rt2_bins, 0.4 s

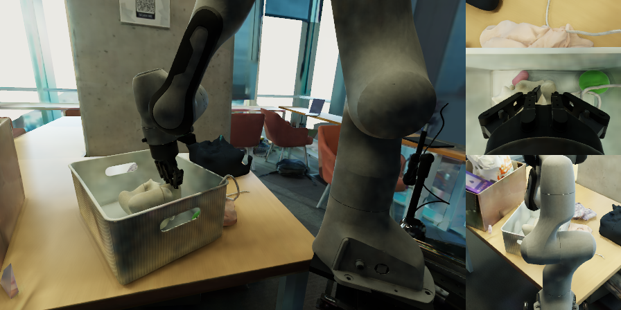R 483 17 94, -5 -17 -98, -95 32 -1, 14. Camera 17 513 415, 45 -84 -30, -87 -49 5

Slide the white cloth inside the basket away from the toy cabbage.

0 140 127 126 128 128 128 255
